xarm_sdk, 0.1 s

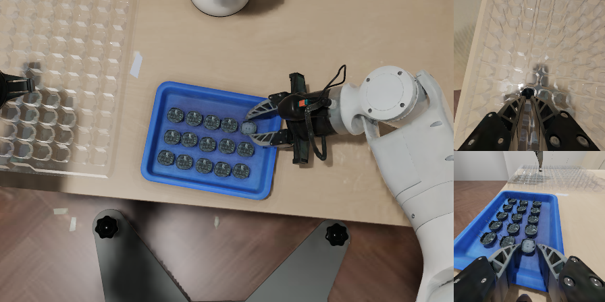R 496 -37 16, -5 76 -64, 100 7 0, 33. L 523 377 49, 23 3 -97, 14 -99 0, 8. Camera 296 19 869, 18 -1 -98, 5 -100 2
right.set_servo_cartesian([495.6, -36.9, 16.3, -179.8, -49.9, 93.6])
right.set_gripper_position(330)
left.set_servo_cartesian([522.6, 376.6, 48.5, -179.9, -13.6, 7.8])
left.set_gripper_position(81)

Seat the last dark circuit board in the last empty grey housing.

right.set_servo_cartesian([495.6, -36.9, 16.3, -180.0, -49.9, 93.9])
right.set_gripper_position(320)
left.set_servo_cartesian([523.7, 365.7, 69.6, -180.2, -13.9, 7.8])
left.set_gripper_position(36)
